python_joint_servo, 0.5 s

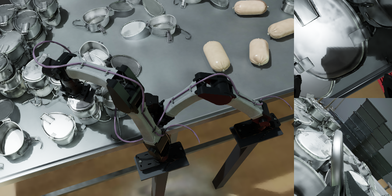R joints 72 140 88 59 53 -52, 305 301 202, 94 33 6, 18 -66 73, 3. L joints 44 114 104 -78 8 79, 294 475 190, 11 -8 -99, -57 -82 0, 89. Camera -392 412 1149, 52 -17 -83, -31 -95 0
right.servo_j([1.264, 2.450, 1.529, 1.029, 0.932, -0.911])
right.gripper.move(0.003)
left.servo_j([0.763, 1.986, 1.812, -1.369, 0.138, 1.371])
left.gripper.move(0.089)

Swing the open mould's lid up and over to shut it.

right.servo_j([1.291, 2.553, 1.651, 0.930, 0.867, -1.223])
right.gripper.move(0.000)
left.servo_j([0.756, 1.957, 1.838, -1.349, 0.119, 1.376])
